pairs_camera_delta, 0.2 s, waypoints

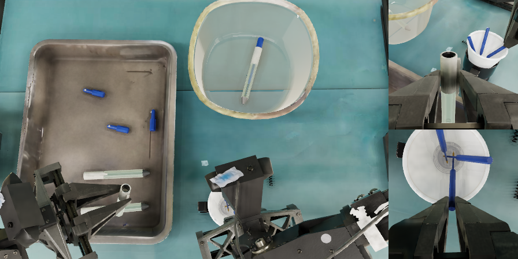R 77 155 686, -6 1 100, 96 -27 6, 5. L -110 100 631, 85 -30 43, 45 83 -33, 17. Camera 812, 0 -26 -97

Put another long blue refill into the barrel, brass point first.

R: position x=+2 y=+6 z=-48 rotation rx=-0.6 ry=-1.1 rz=-0.2 grip=-5 | L: position x=+0 y=+0 z=+0 rotation rx=-0.1 ry=-0.1 rz=+0.0 grip=-17
